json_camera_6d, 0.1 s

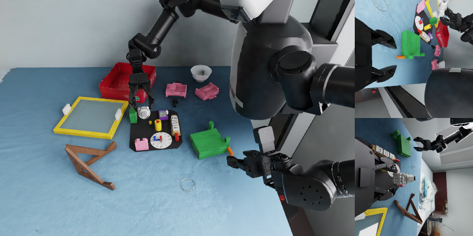R -142 -35 920, 18 92 -34, -98 14 -14, 46. L 224 141 834, -24 -6 97, 95 -21 22, 59. Camera 724, 0 -73 -68
{"right": {"position": [-0.142, -0.035, 0.920], "rotation": [0.085, -0.361, -0.929, -0.979, 0.141, -0.145], "gripper": 0.046}, "left": {"position": [0.224, 0.141, 0.834], "rotation": [-0.193, -0.975, -0.110, 0.951, -0.213, 0.224], "gripper": 0.059}}

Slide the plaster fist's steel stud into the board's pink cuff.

{"right": {"position": [-0.148, -0.023, 0.929], "rotation": [0.099, -0.209, -0.973, -0.983, 0.132, -0.129], "gripper": 0.000}, "left": {"position": [0.224, 0.141, 0.834], "rotation": [-0.192, -0.975, -0.110, 0.951, -0.213, 0.225], "gripper": 0.060}}
